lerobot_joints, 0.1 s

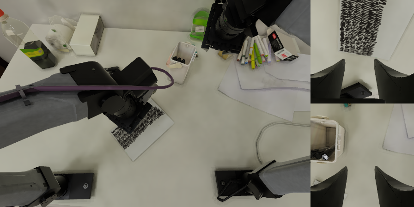R joints 27 99 99 -63 28 37, 373 -187 231, 58 -23 -78, -31 -95 5, 44. L joints -50 92 69 -56 -3 -13, 186 88 100, 16 -10 -98, -61 -80 -1, 47. Camera 53 0 564, 39 -1 -92, -2 -100 1
{"right_j1.pos": 27.0, "right_j2.pos": 98.8, "right_j3.pos": 99.4, "right_j4.pos": -63.0, "right_j5.pos": 28.0, "right_j6.pos": 36.9, "right_grip.pos": 50, "left_j1.pos": -50.2, "left_j2.pos": 92.2, "left_j3.pos": 68.6, "left_j4.pos": -56.0, "left_j5.pos": -3.2, "left_j6.pos": -12.8, "left_grip.pos": 54}

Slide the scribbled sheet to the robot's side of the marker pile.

{"right_j1.pos": 29.6, "right_j2.pos": 102.8, "right_j3.pos": 102.9, "right_j4.pos": -61.2, "right_j5.pos": 32.6, "right_j6.pos": 42.7, "right_grip.pos": 50, "left_j1.pos": -52.9, "left_j2.pos": 96.9, "left_j3.pos": 65.3, "left_j4.pos": -49.2, "left_j5.pos": -2.6, "left_j6.pos": -14.1, "left_grip.pos": 52}
